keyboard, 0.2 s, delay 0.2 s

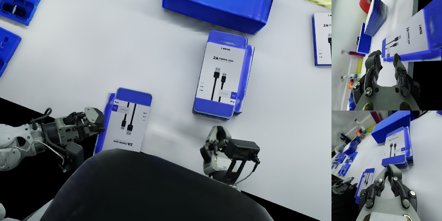R 120 911 93, -6 30 95, 89 45 -9, 0. L -174 993 119, 91 30 28, -8 80 -59, 31. Camera 1037, 0 99 15, 100 0 0

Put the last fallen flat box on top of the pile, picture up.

L> a4 s4 i1
